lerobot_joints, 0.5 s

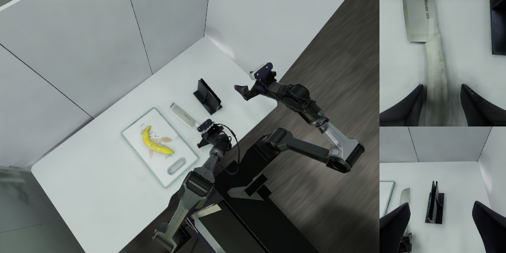R joints 7 47 -54 -5 50 5, 251 -297 340, 79 3 -61, 4 -100 -1, 79. L joints -72 133 -90 41 47 -99, 244 -126 15, 50 -3 -87, 1 -100 4, 48. Camera 75 134 1095, 22 -19 -96, -64 -77 0
{"right_j1.pos": 6.6, "right_j2.pos": 47.3, "right_j3.pos": -54.3, "right_j4.pos": -4.7, "right_j5.pos": 49.5, "right_j6.pos": 4.9, "right_grip.pos": 80, "left_j1.pos": -72.1, "left_j2.pos": 133.5, "left_j3.pos": -90.2, "left_j4.pos": 41.1, "left_j5.pos": 47.1, "left_j6.pos": -98.8, "left_grip.pos": 48}

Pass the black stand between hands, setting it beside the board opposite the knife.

{"right_j1.pos": 6.6, "right_j2.pos": 47.3, "right_j3.pos": -54.3, "right_j4.pos": -4.7, "right_j5.pos": 49.5, "right_j6.pos": 4.9, "right_grip.pos": 80, "left_j1.pos": -72.9, "left_j2.pos": 127.1, "left_j3.pos": -87.7, "left_j4.pos": 37.8, "left_j5.pos": 50.8, "left_j6.pos": -93.4, "left_grip.pos": 56}
